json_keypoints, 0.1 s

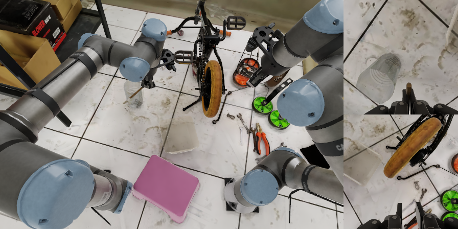R 301 -266 421, 21 13 -97, 74 -67 7, 21. L 388 122 248, 5 21 -98, -87 -48 -14, 5. Camera -137 -13 978, 47 1 -88, 6 -100 2
{"right": {"points": [276.5, -281.7, 537.4, 286.1, -252.3, 419.7, 316.8, -280.1, 422.5]}, "left": {"points": [381.9, 97.2, 365.1, 377.1, 115.9, 246.1, 398.6, 127.7, 249.6]}}

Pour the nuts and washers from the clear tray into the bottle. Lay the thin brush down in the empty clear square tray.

{"right": {"points": [276.4, -281.7, 537.5, 285.8, -252.1, 419.7, 316.9, -280.3, 422.6]}, "left": {"points": [337.6, -3.6, 311.0, 337.7, 41.1, 199.2, 357.4, 43.2, 201.9]}}
